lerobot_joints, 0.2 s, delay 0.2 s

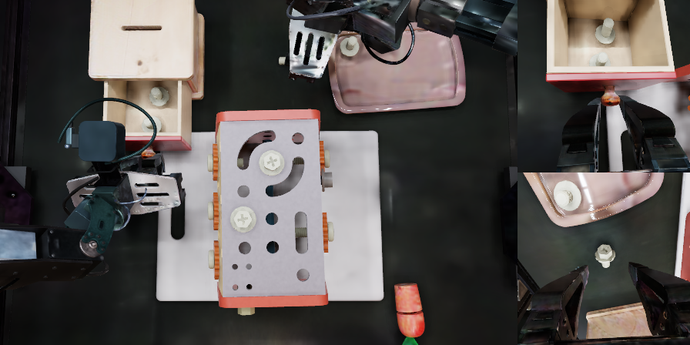R joints -33 29 -9 0 68 158, 265 -57 67, 1 3 -100, -98 19 0, 48. L joints -8 2 47 -124 -54 40, 99 176 53, 63 -10 -77, 1 -99 14, 17. Camera 1 4 698, 12 1 -99, 0 -100 -1
{"right_j1.pos": -33.0, "right_j2.pos": 28.8, "right_j3.pos": -9.2, "right_j4.pos": 0.4, "right_j5.pos": 67.6, "right_j6.pos": 157.8, "right_grip.pos": 79, "left_j1.pos": -8.1, "left_j2.pos": 2.5, "left_j3.pos": 46.8, "left_j4.pos": -124.3, "left_j5.pos": -54.1, "left_j6.pos": 39.9, "left_grip.pos": 29}

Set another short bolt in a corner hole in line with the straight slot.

{"right_j1.pos": -33.0, "right_j2.pos": 29.4, "right_j3.pos": -8.4, "right_j4.pos": 0.6, "right_j5.pos": 66.2, "right_j6.pos": 158.3, "right_grip.pos": 80, "left_j1.pos": -8.1, "left_j2.pos": 2.5, "left_j3.pos": 46.8, "left_j4.pos": -124.3, "left_j5.pos": -54.1, "left_j6.pos": 39.9, "left_grip.pos": 0}
